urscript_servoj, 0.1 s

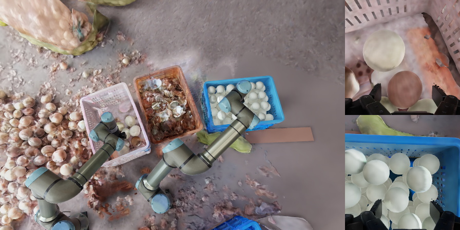R joints 29 -51 36 -77 -90 -53, 482 -904 331, 1 -1 -100, 13 99 -1, 76. L joints 45 -54 80 -102 -101 -31, 506 -85 67, -30 5 -95, 21 98 -2, 81. Camera 110 -401 1612, 30 -9 -95, -25 -97 1
servoj([0.5032, -0.8820, 0.6272, -1.3480, -1.5702, -0.9257]) # right
rq_move(34) # right
servoj([0.7847, -0.9469, 1.3906, -1.7728, -1.7557, -0.5382]) # left
rq_move(19) # left

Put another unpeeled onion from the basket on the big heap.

servoj([0.7783, -0.9383, 1.4332, -1.8224, -1.7559, -0.5441]) # left
